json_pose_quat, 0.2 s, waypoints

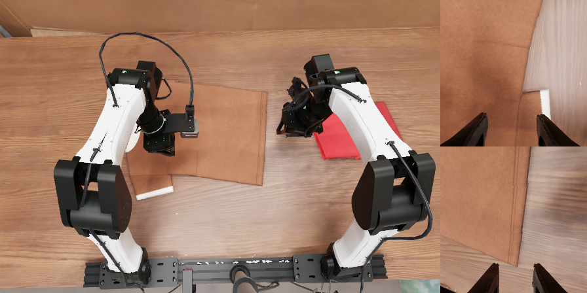R 345 -139 122, -5 38 -92, -5 -92 -38, 22. L 308 162 127, -22 -24 -94, -96 -8 25, 38. Camera 35 36 906, 33 0 -94, -2 -100 0
{"right": {"position": [0.345, -0.139, 0.122], "rotation": [0.194, -0.980, 0.018, 0.029], "gripper": 0.022}, "left": {"position": [0.308, 0.162, 0.127], "rotation": [0.168, 0.735, -0.657, -0.002], "gripper": 0.038}}

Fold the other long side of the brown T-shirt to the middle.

{"right": {"position": [0.380, -0.108, 0.108], "rotation": [0.170, -0.960, 0.209, 0.076], "gripper": 0.002}, "left": {"position": [0.256, 0.182, 0.095], "rotation": [0.083, 0.762, -0.642, -0.019], "gripper": 0.041}}
